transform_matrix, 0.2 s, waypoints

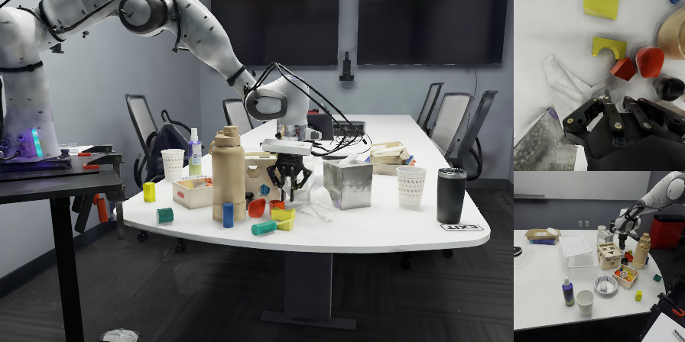R 662 -253 44, -5 2 -100, -74 67 5, 22. Camera 21 -1433 403, 41 89 -20, 91 -42 -1
matrix: -0.675 -0.736 -0.049 0.662 -0.738 0.675 0.025 -0.253 0.015 0.053 -0.998 0.044; gripper: 0.022

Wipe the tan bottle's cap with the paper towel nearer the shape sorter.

matrix: -0.676 -0.735 -0.051 0.663 -0.737 0.676 0.019 -0.253 0.021 0.051 -0.999 0.045; gripper: 0.000
